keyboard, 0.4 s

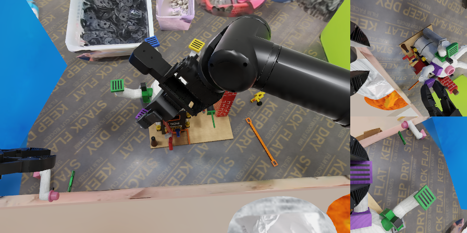R -73 611 285, -53 85 6, 46 22 86, 36. L -295 601 172, 73 63 25, 66 -57 -49, 38. Camera 873, 0 91 42, 100 0 0

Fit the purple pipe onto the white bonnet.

R> a2 f5 s4 i4 l2 x36
